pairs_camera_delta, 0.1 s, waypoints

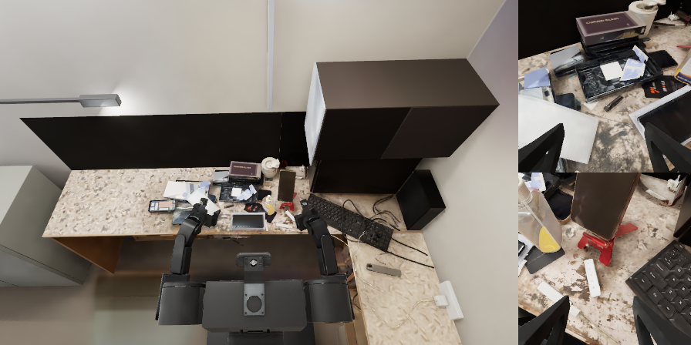R 196 199 1321, -27 -18 95, 92 -33 20, 57. L -221 169 1311, 39 -36 85, 90 35 -26, 74. Camera 1310, -2 -57 -82

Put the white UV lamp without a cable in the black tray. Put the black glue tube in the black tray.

R: position x=-9 y=+4 z=+29 rotation rx=-7.7 ry=-1.6 rz=-9.7 grip=-18 | L: position x=-1 y=-3 z=+32 rotation rx=-4.8 ry=+3.9 rz=+11.9 grip=-14
